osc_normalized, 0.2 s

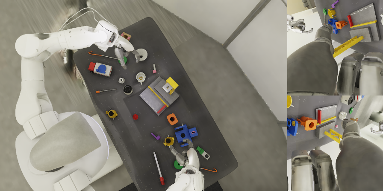R 489 -256 247, -26 61 -75, -89 15 43, 73, tips -56 -57 199, -56 -141 198, -23 -77 97, -4 -81 91, 15 -88 82. L 483 245 292, -27 -63 -73, 87 16 -46, 71, tips -53 59 200, -53 144 199, -21 75 100, -1 76 94, 18 83 84. Camera 385 -87 1322, 8 14 -99, 87 -50 0

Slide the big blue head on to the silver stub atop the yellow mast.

[0.023, -0.033, -0.062, -0.012, -0.038, -0.009, -0.62, -0.004, 0.012, -0.001, 0.000, 0.000, 0.000, 0.000, 0.000, 0.000, 0.000, 0.000, 0.000, 0.000, 0.000, 0.000, 0.002, 0.001, 0.001, 0.000, 0.000, 0.000, -0.42, 0.000, 0.000, 0.000, 0.000, 0.000, 0.000, 0.000, 0.000, 0.000, 0.000, 0.000, 0.000, 0.000, 0.000, 0.000]
